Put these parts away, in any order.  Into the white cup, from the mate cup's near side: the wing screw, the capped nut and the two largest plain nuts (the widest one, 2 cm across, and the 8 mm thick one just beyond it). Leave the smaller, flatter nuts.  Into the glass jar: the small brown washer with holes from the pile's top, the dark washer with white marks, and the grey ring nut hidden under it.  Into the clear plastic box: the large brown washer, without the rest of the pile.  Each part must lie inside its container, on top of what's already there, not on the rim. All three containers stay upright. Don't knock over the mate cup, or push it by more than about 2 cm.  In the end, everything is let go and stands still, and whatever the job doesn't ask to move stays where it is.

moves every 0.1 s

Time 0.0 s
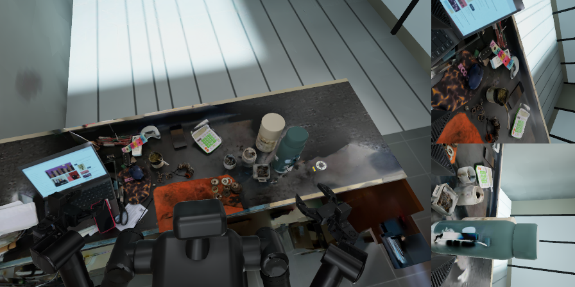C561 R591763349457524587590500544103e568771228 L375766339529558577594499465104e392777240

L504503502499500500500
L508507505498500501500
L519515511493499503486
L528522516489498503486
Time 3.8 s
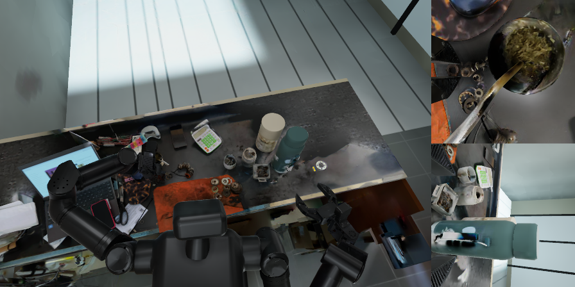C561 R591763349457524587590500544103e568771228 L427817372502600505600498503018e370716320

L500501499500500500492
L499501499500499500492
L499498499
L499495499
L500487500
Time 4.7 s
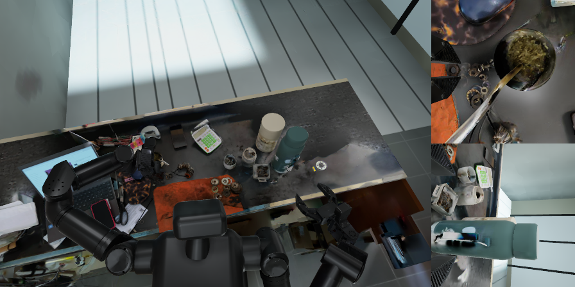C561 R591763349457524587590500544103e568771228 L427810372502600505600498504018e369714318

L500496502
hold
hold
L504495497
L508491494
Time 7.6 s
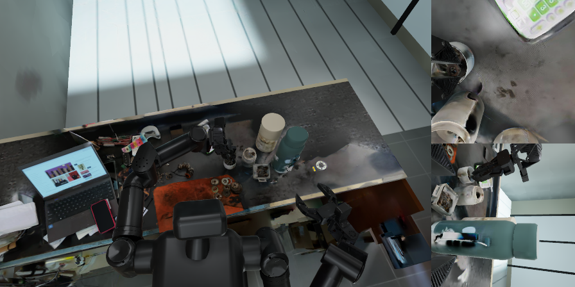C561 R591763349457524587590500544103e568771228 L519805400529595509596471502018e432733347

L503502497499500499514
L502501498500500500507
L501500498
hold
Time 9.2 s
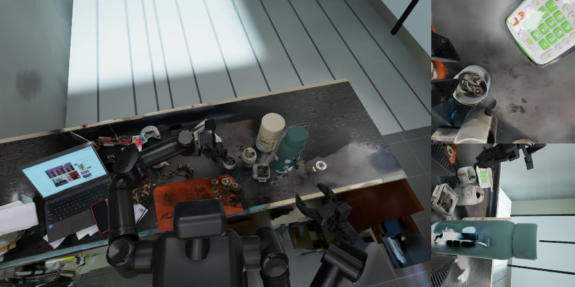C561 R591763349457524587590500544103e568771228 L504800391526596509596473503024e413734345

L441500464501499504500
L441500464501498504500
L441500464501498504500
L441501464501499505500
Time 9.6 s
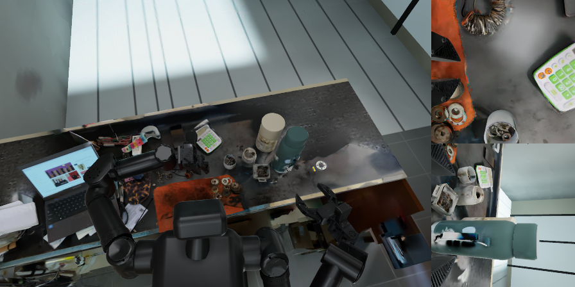C561 R591763349457524587590500544103e568771228 L484800378521597511598479505024e392735337

L440501466500499505500e450484470
L440501467500498505500e452480467
L436499475502498506500
L435499479501498505500
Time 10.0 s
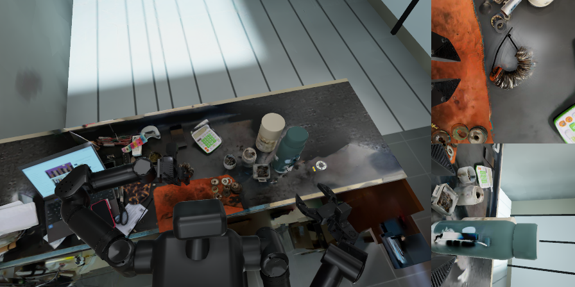C561 R591763349457524587590500544103e568771228 L457800362513599511599487506024e372729321

L437505499501497505500
L439509518501497505500
L452514528500498503500e491489488
L463518532500498502500e499491499
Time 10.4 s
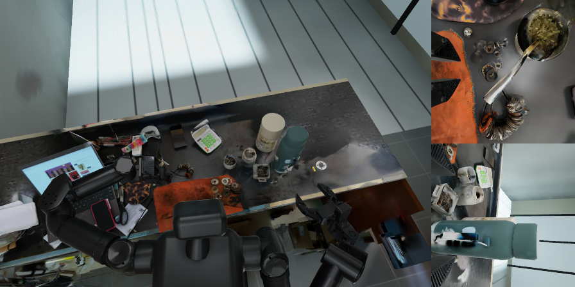C561 R591763349457524587590500544103e568771228 L436805368507599512599492508024e364726311

L473515528
L482513522
L490510514
L494507509
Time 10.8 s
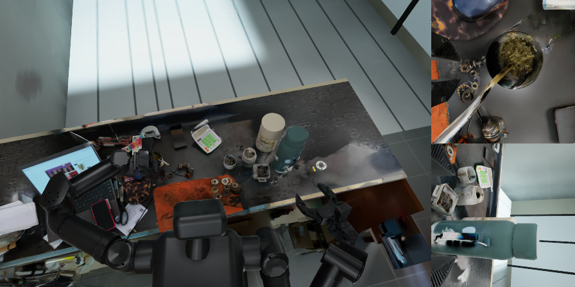C561 R591763349457524587590500544103e568771228 L428809376506599513599493509024e365725313

L498504503
L500502500
L501502499
L501501499
L501501499
L501501499
L501501499
L501501499
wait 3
L501503499501501501500
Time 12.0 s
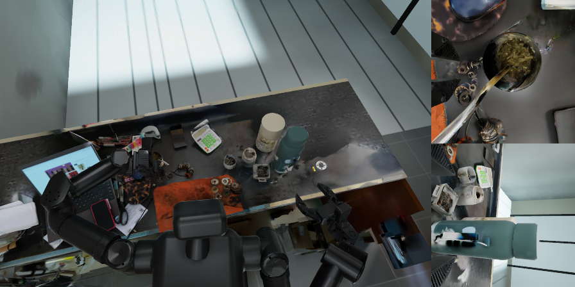C561 R591763349457524587590500544103e568771228 L428810376506599513599493508024e366726313

L500505499501503501500
L501511498500507501500
L499515499500509501500
L500514499500505501500
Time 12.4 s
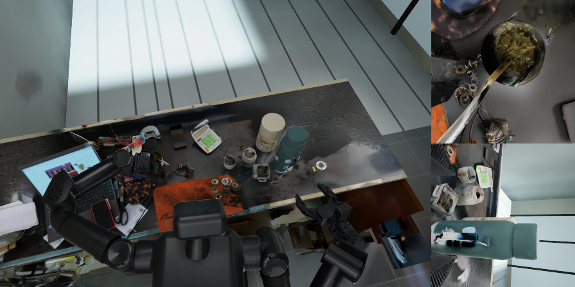C561 R591763349457524587590500544103e568771228 L428814376506599513600494499024e366727314

L499511499
L500508499
L500506499
L500504500
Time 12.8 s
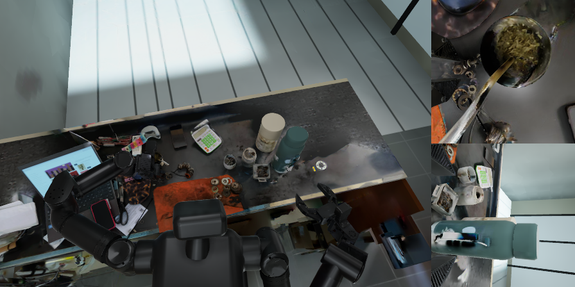C561 R591763349457524587590500544103e568771228 L428817376506599513600495499024e367727315

L500504500
L500503500
hold
L499501500500500500482
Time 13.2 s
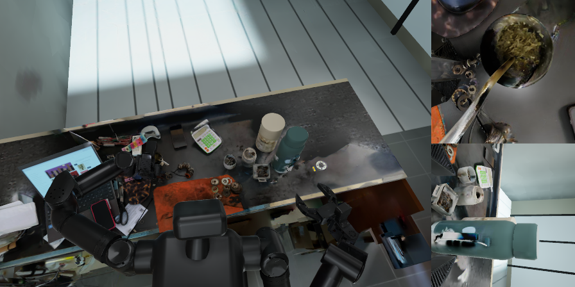C561 R591763349457524587590500544103e568771228 L428818375506599513600495499024e367728315

L499500500500500500482
L499500500500500500487
L499500500500500500494
L499500501500500500494
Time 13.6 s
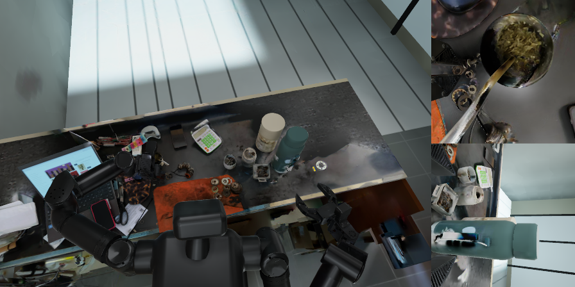C561 R591763349457524587590500544103e568771228 L428818375506599513600494498013e367728315

L499500501500500500494
L500497501
L500494500
L500486501
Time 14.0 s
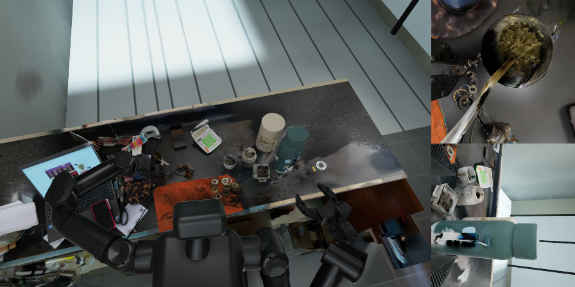C561 R591763349457524587590500544103e568771228 L428817375506599512600494498013e367727315

L500479502
L499479503
L499482503
L499489502
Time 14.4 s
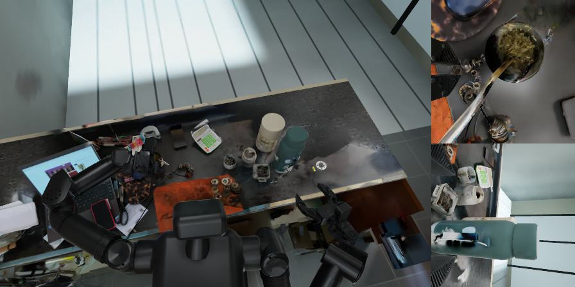C561 R591763349457524587590500544103e568771228 L428810375506599512600494498013e366725314

L499495503
L498498501
L498498501
L499498501
L499498501
L499499501
L499499502
L499498502
L499498501
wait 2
L499499502
L499499502
L504495497
L508491493
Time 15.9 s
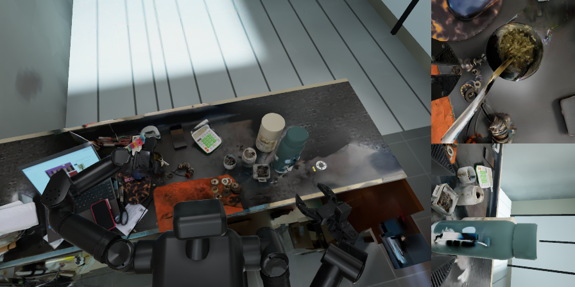C561 R591763349457524587590500544103e568771228 L429808374506599512600495498012e366725314

L521482485500499499490
L532475479500497498490
L550479484499495496490
L561486490498494495490
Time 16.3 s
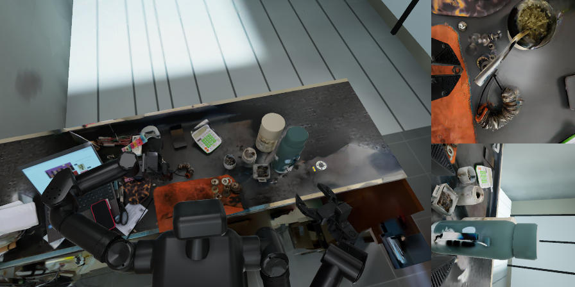C561 R591763349457524587590500544103e568771228 L444801369509599511599490507012e369724318

L567494503498494494490
L568499515497493493490e539498539
L567501523497492493490e545499539
L564499528498492494490
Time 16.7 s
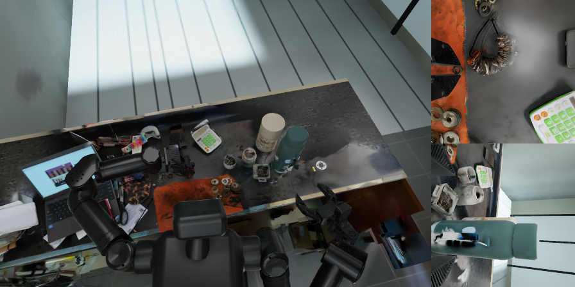C561 R591763349457524587590500544103e568771228 L467800375516598509597482518012e381724331

L565499528497492493490
L565501529497492493490
L564502528497493494490
L563501526497493494490e555525516
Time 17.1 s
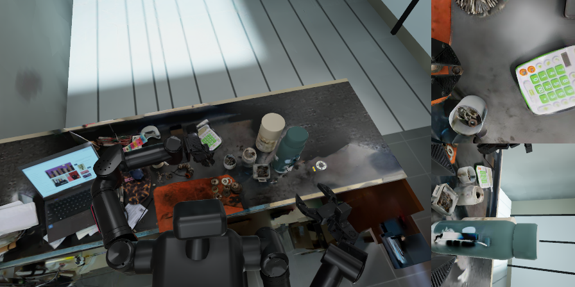C561 R591763349457524587590500544103e568771228 L492800389524597508592474530012e401727343

L556501522498495495490e551527510
L551505515497496496490
L538508510499498498490
L530509506
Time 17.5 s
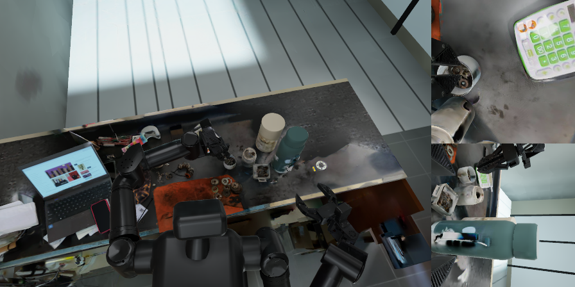C561 R591763349457524587590500544103e568771228 L512801398529595509588470536012e420735347

L516512502e520518497
L509513500e512520496
L506512497
L503509498
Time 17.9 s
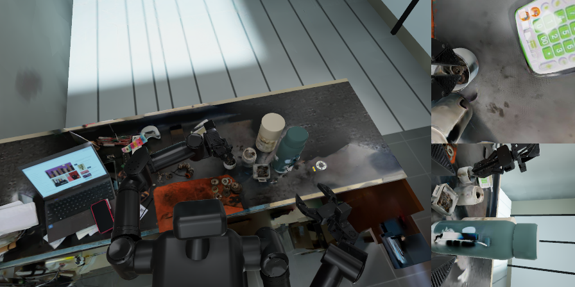C561 R591763349457524587590500544103e568771228 L515805399529595509588470536012e425739346

L501505499
L501504499
L501503499500500500514
L500502500500500500507e502506498
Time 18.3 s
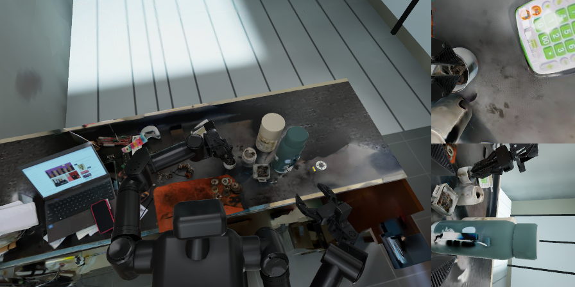C561 R591763349457524587590500544103e568771228 L515806399529595509588470536016e425740346

hold
hold
hold
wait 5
L498494499
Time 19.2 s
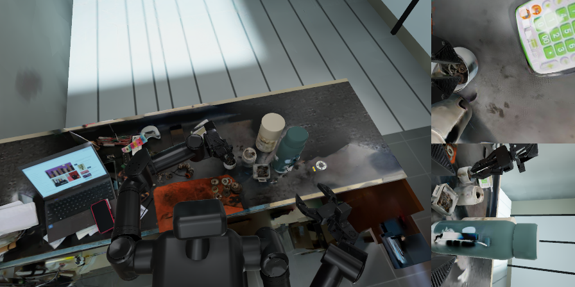C561 R591763349457524587590500544103e568771228 L516806399529595509588470536019e425741345

L496488499
L480484494499497500500
L465483489499493500500
L450490480498487502500
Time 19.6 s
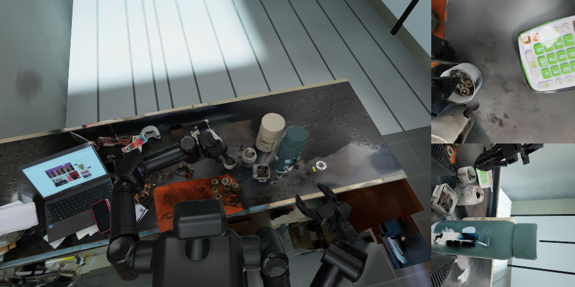C561 R591763349457524587590500544103e568771228 L506801394527596509586472544019e415741344

L443496472497483503500
L441499468496480503500
L441499468496478503500
L442499467495476503500e458491484
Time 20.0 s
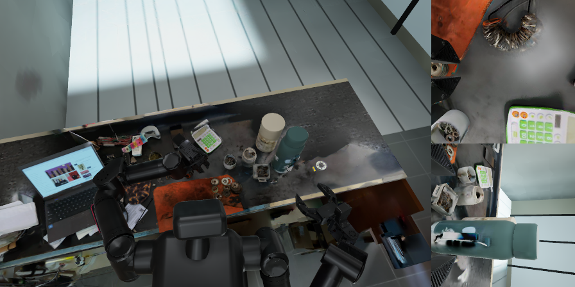C561 R591763349457524587590500544103e568771228 L482801380519598509569480570019e396743336

L442499467495475504500e463485485
L439497471496474506505
L441498471496474505505
L440499473496475504500
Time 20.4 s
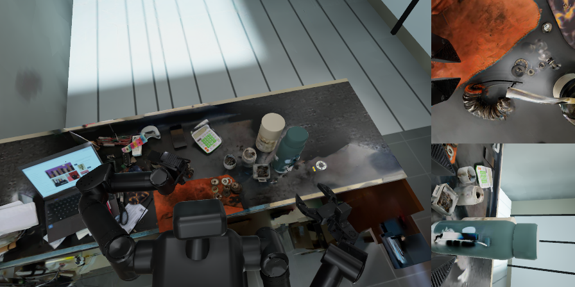C561 R591763349457524587590500544103e568771228 L458801367509599507537490592022e383739329

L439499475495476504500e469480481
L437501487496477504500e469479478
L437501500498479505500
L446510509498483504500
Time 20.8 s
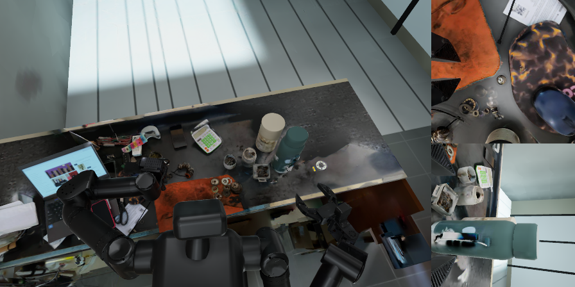C561 R591763349457524587590500544103e568771228 L434803361502600502508498600023e372734320

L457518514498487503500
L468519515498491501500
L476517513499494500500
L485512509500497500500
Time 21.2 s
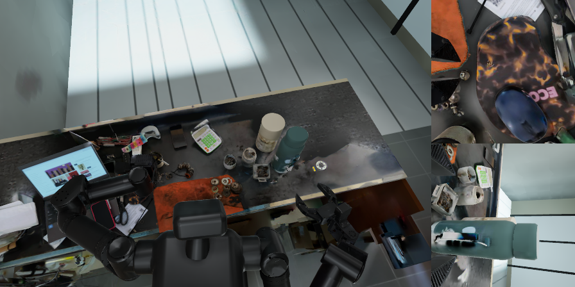C561 R591763349457524587590500544103e568771228 L422810366500600500497500600023e369736315

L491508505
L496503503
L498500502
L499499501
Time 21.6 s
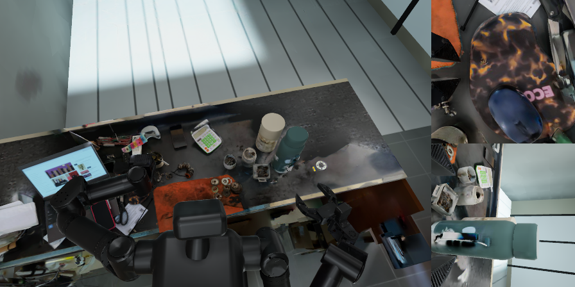C561 R591763349457524587590500544103e568771228 L421811367500600500496500600023e368737314

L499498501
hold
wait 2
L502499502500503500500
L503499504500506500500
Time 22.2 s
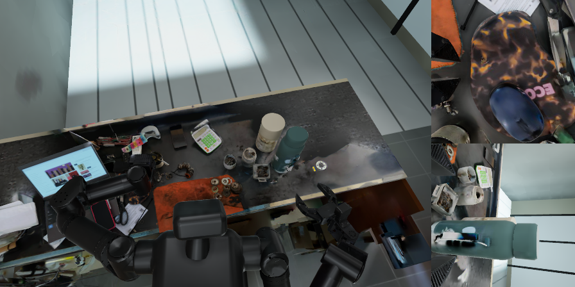C561 R591763349457524587590500544103e568771228 L421811367500600500498500600023e368736314

L504499505500513500500
L505499506501519500500
L503499507501523501500
L503499507500526501500
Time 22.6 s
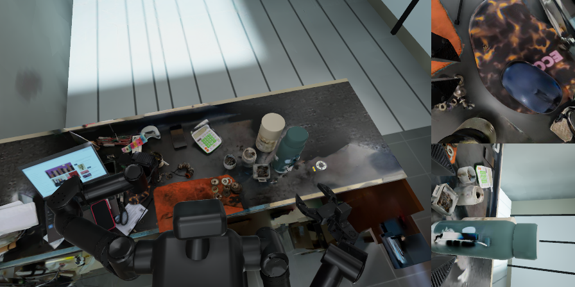C561 R591763349457524587590500544103e568771228 L424811369501600500530500595023e367734313

L503499507500524501505
L502499507500520500505
L502499506500516500500
L502499506501512500500
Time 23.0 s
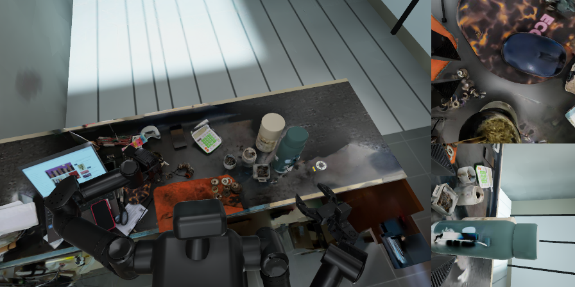C561 R591763349457524587590500544103e568771228 L426810372501600500556500583027e366733312

L502499505501508500500
L502500503500505501500
L501500502
hold
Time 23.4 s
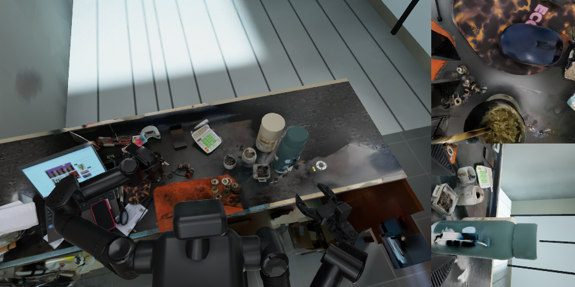C561 R591763349457524587590500544103e568771228 L426810373500600500561500579027e366733313

hold
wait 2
L501503500
L500506500
L500511499
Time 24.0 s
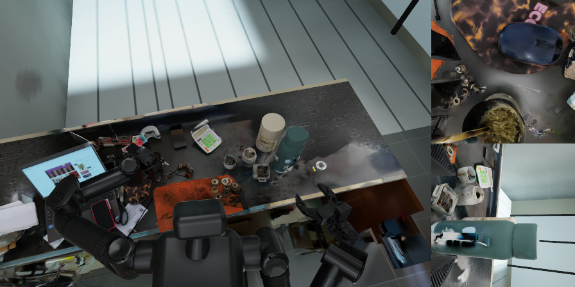C561 R591763349457524587590500544103e568771228 L426811373500600500561500579027e367733313

L500515499
L501515498
L501513498
L501509499
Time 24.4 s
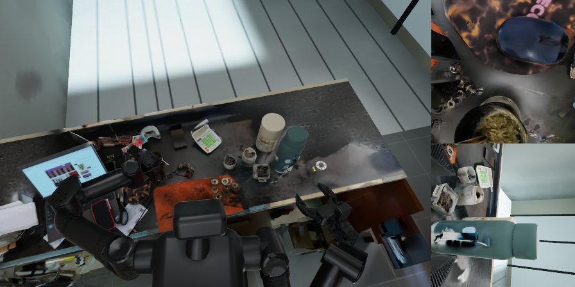C561 R591763349457524587590500544103e568771228 L426816373500600500561500579027e367734313

L500506499
L500505499
L500505499
L500503499
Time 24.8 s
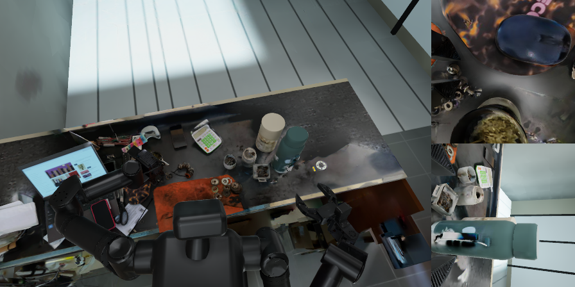C561 R591763349457524587590500544103e568771228 L426818373500600500561500579027e367735314

L501502499
L501502499500500499481
L501502499500500499481
L500501499500500500486
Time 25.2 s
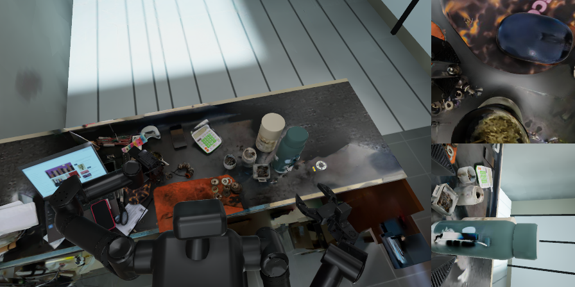C561 R591763349457524587590500544103e568771228 L426818373500600500561500579017e367735313

L499501499500500500492
L499501499500500500492
L499501499500500500492
L499498499
L500495499
L500487500
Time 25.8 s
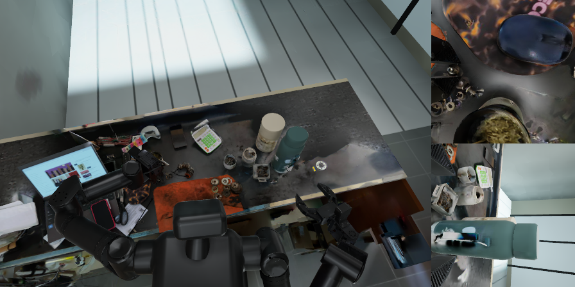C561 R591763349457524587590500544103e568771228 L426817372500600500562500579017e367735313

L500480501
L499479502
L499482502
L499490502e499492501
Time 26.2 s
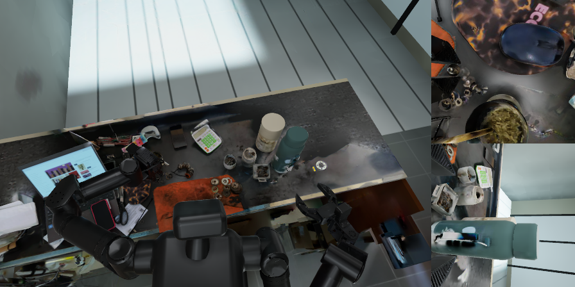C561 R591763349457524587590500544103e568771228 L426811372500600500562500579017e366733313

L500496502e500494501
L499499501
hold
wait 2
L503495496
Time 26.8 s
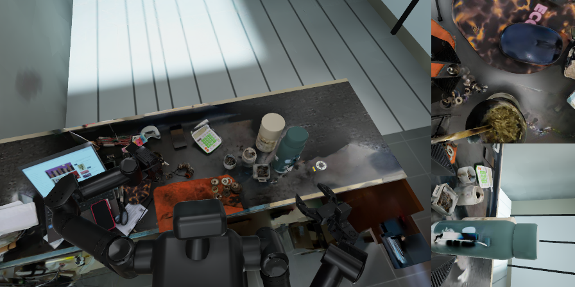C561 R591763349457524587590500544103e568771228 L427809372500600500562500579017e366731313

L507491493
L518482486500502499490
L528475481501504498490
L546475482503507496490
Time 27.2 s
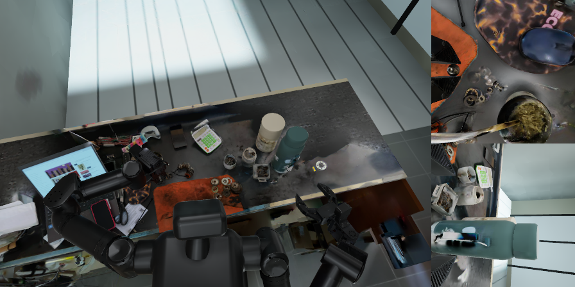C561 R591763349457524587590500544103e568771228 L435802367502600501563498577017e368730315

L557480484503509495490
L564489497503512495490
L566496510503513494490
L566498519504512494490
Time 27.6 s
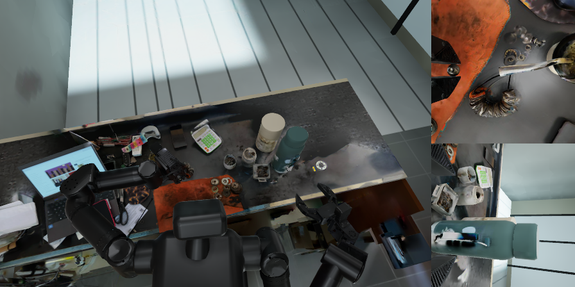C561 R591763349457524587590500544103e568771228 L460799368510599505574490566017e378731327

L565499522503512494490e540503531
L565500524503513493490
L562499526504513493490
L562499525503512494490
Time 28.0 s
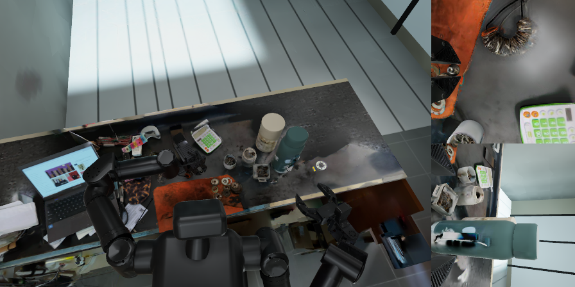C561 R591763349457524587590500544103e568771228 L482799378519598507582480553017e392733337

L562499526503511495490
L561500525503509495490
L558500524503508495490e550512511
L550500519502506497490e547513507
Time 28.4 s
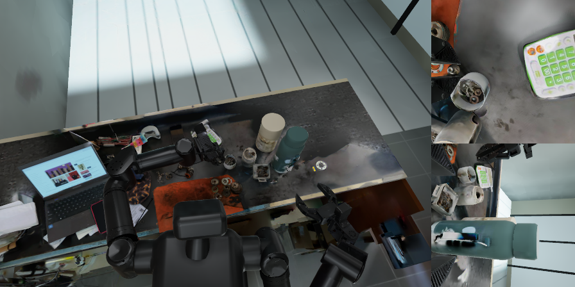C561 R591763349457524587590500544103e568771228 L507799391527596509588472539017e412735345

L545503511500504497490
L534507506500502498490
L524510504
L513512501
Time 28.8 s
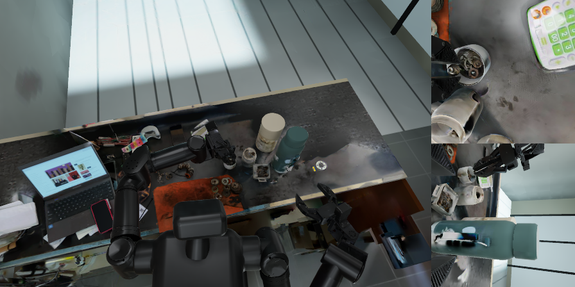C561 R591763349457524587590500544103e568771228 L518801395529595509588469537017e424737346

L507512499e510512497
L503510499e506513497
L504509496
L502505498
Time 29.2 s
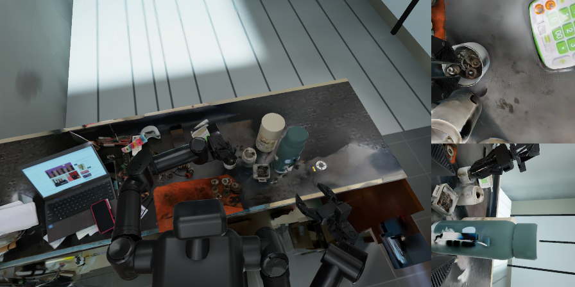C561 R591763349457524587590500544103e568771228 L519805395529595509588470537017e426740346

L502503499
L501502499500501500514
L501501499500501500506
hold
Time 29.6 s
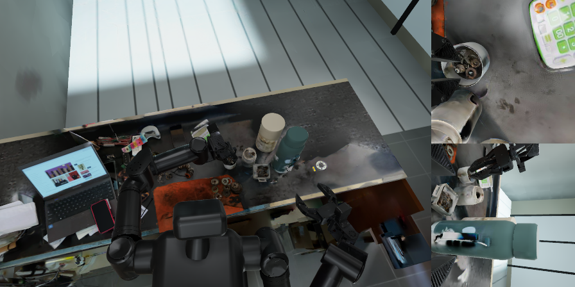C561 R591763349457524587590500544103e568771228 L519805395529595509588470536024e427741346

hold
hold
hold
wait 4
L500494499
